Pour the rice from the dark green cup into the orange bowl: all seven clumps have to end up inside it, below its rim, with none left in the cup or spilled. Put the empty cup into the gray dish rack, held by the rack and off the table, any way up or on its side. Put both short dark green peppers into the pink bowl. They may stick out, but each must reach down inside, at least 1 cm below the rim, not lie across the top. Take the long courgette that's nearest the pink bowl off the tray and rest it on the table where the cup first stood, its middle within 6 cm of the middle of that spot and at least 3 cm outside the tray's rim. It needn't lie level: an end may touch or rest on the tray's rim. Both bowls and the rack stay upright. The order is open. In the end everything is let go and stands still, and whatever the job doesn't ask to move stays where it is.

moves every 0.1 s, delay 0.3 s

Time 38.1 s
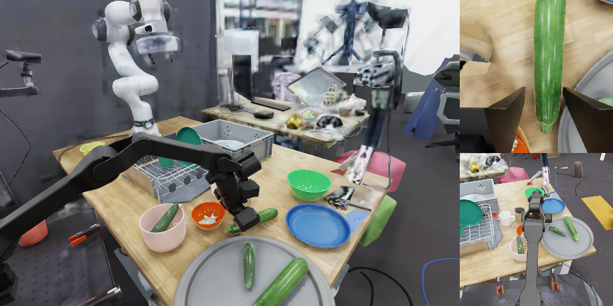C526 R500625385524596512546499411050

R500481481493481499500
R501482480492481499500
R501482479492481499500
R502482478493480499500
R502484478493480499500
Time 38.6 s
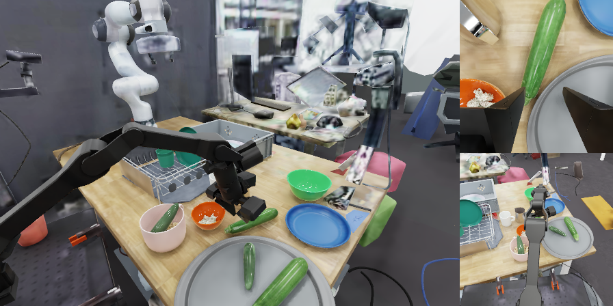C526 R500615378522597509572490431050

R503484477493481499500
R502491487495488500500
R501496495498496500500
hold
hold
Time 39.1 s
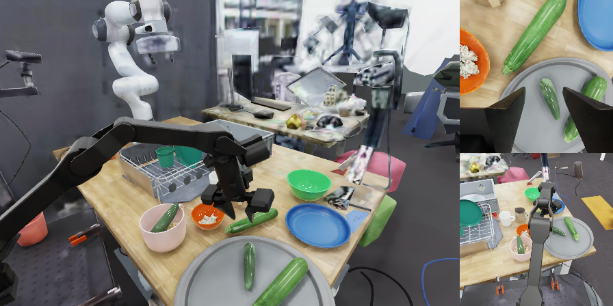C526 R501607368521598505590482459050

hold
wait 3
R501504498499497500500
R502513491497492500500
R504522483495485500500
R504528478493482501500
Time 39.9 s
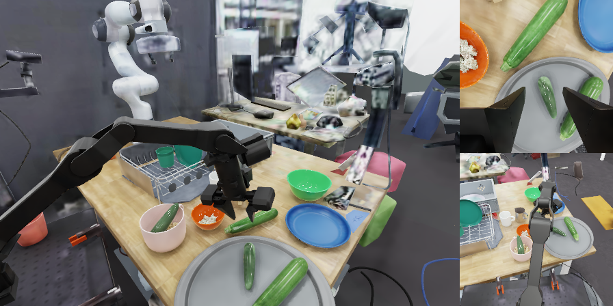C526 R502607367521598505591482462050

R503526479494483501500
R501518485496488500500
R501508494498494500500
R500502500
hold
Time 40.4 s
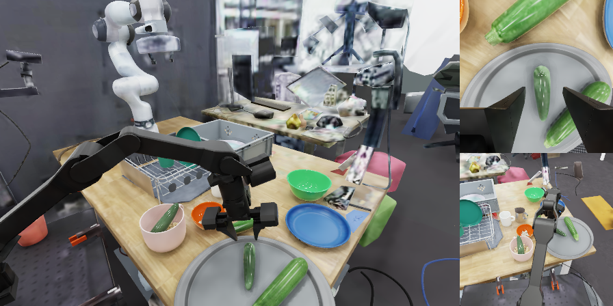C526 R503617359520598502597481486050

hold
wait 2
R503510500497501500500
R506529501490502501500
R507533501488502501500
R503520500493501501500
